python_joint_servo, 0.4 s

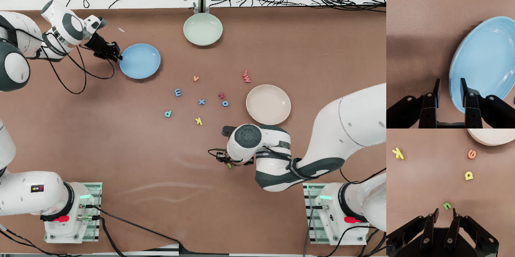R joints 31 13 36 -148 -19 157 92, 146 -112 59, 1 0 -100, -14 -99 0, 44. L joints 7 41 -10 -100 -31 135 22, 654 408 44, -1 -47 -88, 0 -88 47, 31. Camera -50 26 1044, 33 2 -94, 0 -100 -2
right.servo_j([0.541, 0.219, 0.622, -2.583, -0.330, 2.736, 1.601])
right.gripper.move(0.044)
left.servo_j([0.126, 0.721, -0.179, -1.738, -0.540, 2.362, 0.385])
left.gripper.move(0.031)

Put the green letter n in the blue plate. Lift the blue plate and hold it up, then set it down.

right.servo_j([0.503, 0.276, 0.635, -2.568, -0.422, 2.743, 1.279])
left.servo_j([0.111, 0.751, -0.184, -1.735, -0.542, 2.396, 0.385])
